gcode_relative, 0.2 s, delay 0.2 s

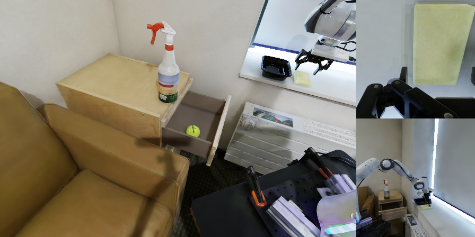R 582 -493 82, 16 -10 -98, 68 73 4, 86. Camera 36 425 482, 67 -28 -69, -33 -94 7

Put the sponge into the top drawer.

G91 G1 X-0.1 Y-0.2 Z0.8 A-0.2 B0.0 C0.0 S86.0
